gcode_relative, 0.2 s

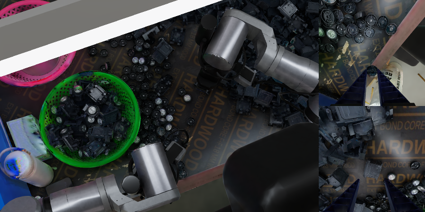R 421 -142 62, 1 -1 -100, -68 74 -1, 54. L 211 112 57, 6 -2 -100, -87 -49 -5, 23. Camera 100 142 1211, 25 -11 -96, -41 -91 0

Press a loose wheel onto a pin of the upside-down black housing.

T1 G91 G1 X-0.4 Y1.1 Z0.0 A0.2 B0.0 C-12.4 S54.3
T2 G91 G1 X1.1 Y4.3 Z-9.0 A6.2 B4.7 C-1.7 S4.2
